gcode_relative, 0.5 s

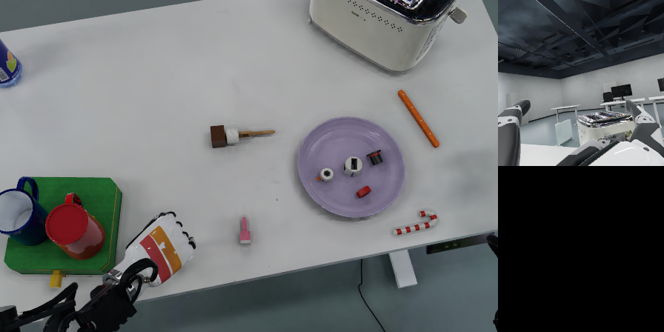R 465 -471 249, 78 35 52, 48 -86 -14, 105, tips -6 68 200, -8 195 211, -16 119 145, -37 124 145, -55 128 144. L 372 113 59, 32 15 -94, 49 -87 3, 27, tips -16 120 184, -11 175 185, 1 134 131, 21 141 129, 39 150 128. Camera 148 9 948, 37 -7 -93, -18 -98 0

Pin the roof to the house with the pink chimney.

T1 G91 G1 X9.5 Y68.1 Z-3.0 A-11.3 B-0.3 C8.5 S89.8
T1 M100 (thumb) -0.5 6.4 2.0
T1 M100 (index) -0.5 -7.2 1.3
T2 G91 G1 X-6.7 Y-1.1 Z36.3 A-0.2 B0.2 C0.2 S37.5
T2 M100 (thumb) 0.0 -2.5 0.5
T2 M100 (index) -0.3 2.4 0.8
